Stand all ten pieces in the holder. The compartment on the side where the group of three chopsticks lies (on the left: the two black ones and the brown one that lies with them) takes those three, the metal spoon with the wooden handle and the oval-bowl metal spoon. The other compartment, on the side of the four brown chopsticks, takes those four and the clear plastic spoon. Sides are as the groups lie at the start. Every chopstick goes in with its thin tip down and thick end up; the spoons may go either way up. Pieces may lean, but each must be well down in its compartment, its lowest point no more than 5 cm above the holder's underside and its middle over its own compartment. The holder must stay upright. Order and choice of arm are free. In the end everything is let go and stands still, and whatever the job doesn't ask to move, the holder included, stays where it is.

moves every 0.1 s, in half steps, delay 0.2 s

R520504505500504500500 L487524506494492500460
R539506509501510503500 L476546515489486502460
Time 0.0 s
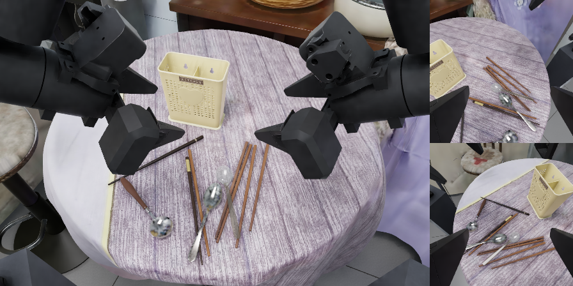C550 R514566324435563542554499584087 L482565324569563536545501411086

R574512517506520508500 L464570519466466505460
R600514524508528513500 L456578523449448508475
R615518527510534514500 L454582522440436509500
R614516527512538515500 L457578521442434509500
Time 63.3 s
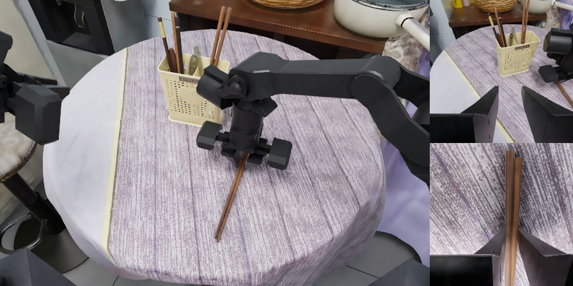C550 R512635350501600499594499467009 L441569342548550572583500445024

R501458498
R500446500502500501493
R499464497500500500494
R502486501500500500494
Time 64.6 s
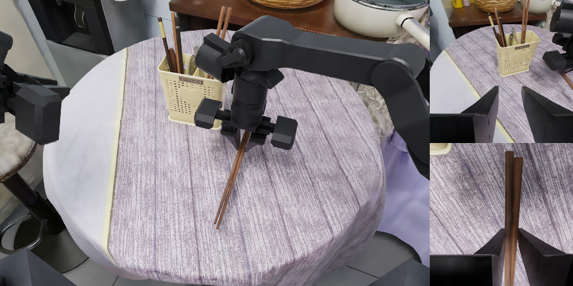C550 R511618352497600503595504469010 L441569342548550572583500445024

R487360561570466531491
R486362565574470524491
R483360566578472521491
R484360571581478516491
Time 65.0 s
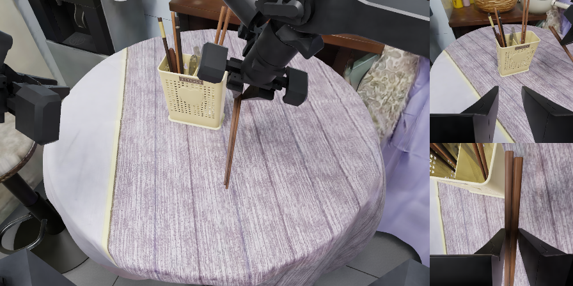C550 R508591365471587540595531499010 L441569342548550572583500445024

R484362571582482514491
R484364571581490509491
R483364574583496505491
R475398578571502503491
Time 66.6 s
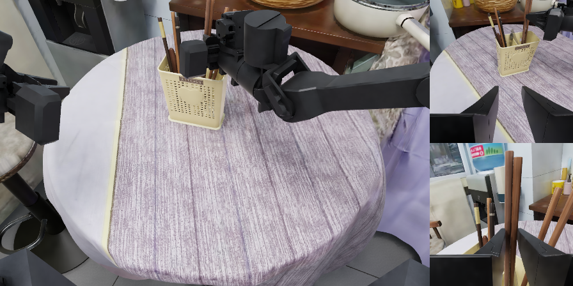C550 R493578392452510587588515546009 L441569342548550572583500445024

hold
hold
hold
hold
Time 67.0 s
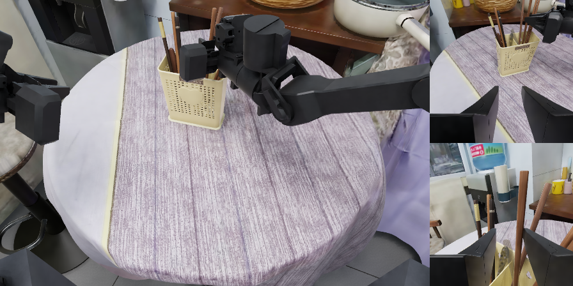C550 R493580392452509587588515546028 L441569342548550572583500445024

hold
hold
R515494476498496499500
R527490448497492497500
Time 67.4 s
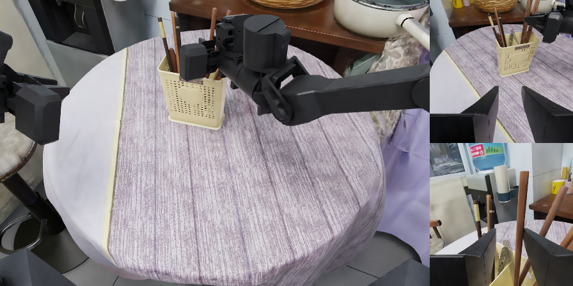C550 R493580392452509587588515546028 L441569342548550572583500445024

R549476413488484492500
R561464386482476485500
R554468400485478488500
R539478425490486492500
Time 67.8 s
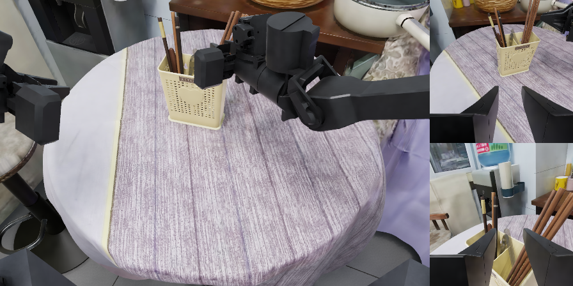C550 R499577383448514585586514550028 L441569342548550572583500445024

R519488464495494496500
R508498488
hold
hold
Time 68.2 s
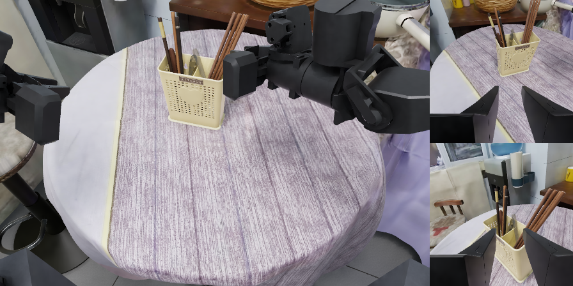C550 R507571367440523577580514558028 L441569342548550572583500445024

hold
hold
hold
hold
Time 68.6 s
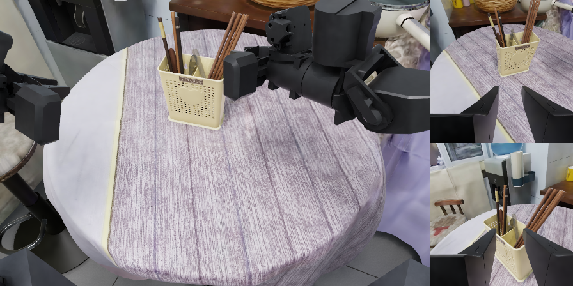C550 R507571367440523577580514558028 L441569342548550572583500445024

hold
hold
hold
hold
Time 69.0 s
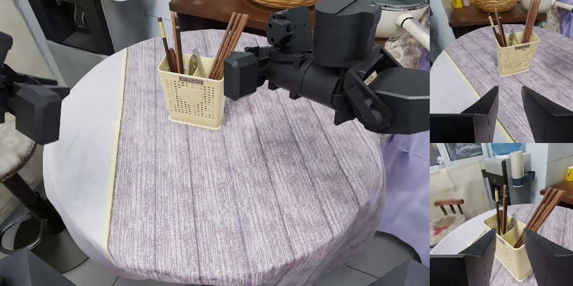C550 R507571367440524577580514558028 L441569342548550572583500445024

hold
hold
hold
hold
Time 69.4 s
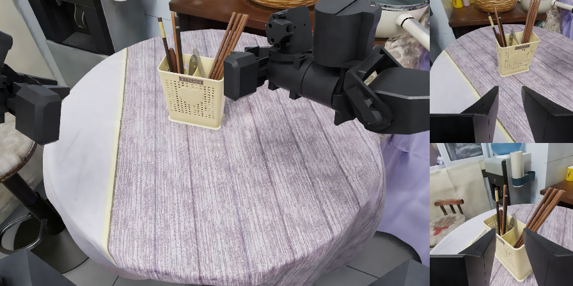C550 R507571367440524577580514558028 L441569342548550572583500445024

hold
hold
hold
hold
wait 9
done
